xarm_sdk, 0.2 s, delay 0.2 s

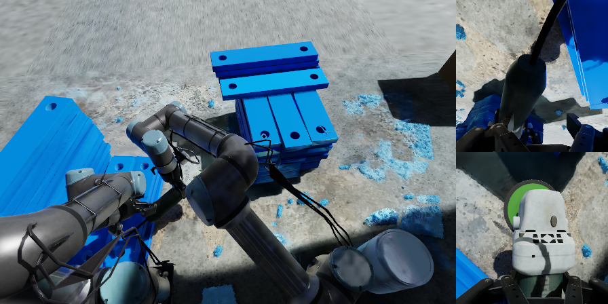R 359 208 211, -13 -11 -99, -75 -63 17, 60. L 318 313 251, 55 -48 -69, 55 82 -14, 78. Camera -112 18 1168, 56 -1 -83, -6 -100 -3
right.set_servo_cartesian([359.0, 207.8, 210.9, 170.2, 0.0, -50.0])
right.set_gripper_position(586)
left.set_servo_cartesian([317.5, 313.5, 250.5, -168.8, 45.5, 154.3])
left.set_gripper_position(756)

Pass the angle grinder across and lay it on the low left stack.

right.set_servo_cartesian([359.0, 207.9, 210.7, 170.2, 0.0, -50.0])
right.set_gripper_position(192)
left.set_servo_cartesian([314.7, 260.7, 257.5, -180.2, 44.8, 129.5])
left.set_gripper_position(752)
